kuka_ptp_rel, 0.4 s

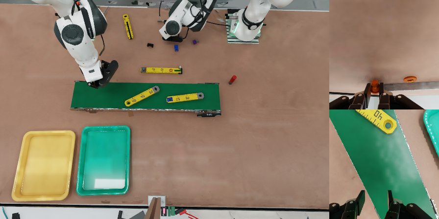R joints 56 1 -27 -135 -1 136 -34, 435 -277 162, 0 0 -100, 91 -43 0, 43. L joints -61 26 -17 -134 -50 129 -28, -65 89 18, -72 8 -69, -11 -99 0, 19. Camera 865 19 1036, -32 1 -95, -1 100 1

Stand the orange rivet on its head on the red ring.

L: PTP_REL {A1 -3.25, A2 -7.45, A3 -0.21, A4 -4.31, A5 2.63, A6 5.05, A7 -6.18}
L: GRIP(0.0)
